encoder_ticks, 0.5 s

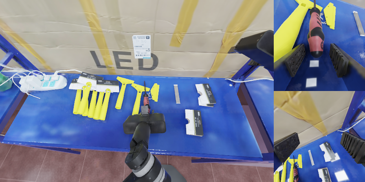R joints 126 -105 -92 -99 -17 92 28, 588 -207 240, 69 -3 -73, -37 -88 -31, 79. L joints -77 -98 146 -106 42 73 -56, 450 115 25, 64 -13 -75, 2 -98 19, 45. Camera 252 139 559, 51 5 -86, 3 -100 -3
3481,854,1006,921,1855,3092,2362,79,1166,930,3714,841,2520,2882,1407,45

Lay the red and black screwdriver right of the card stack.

3481,854,1006,921,1855,3092,2362,80,1123,924,3706,879,2509,2898,1365,44
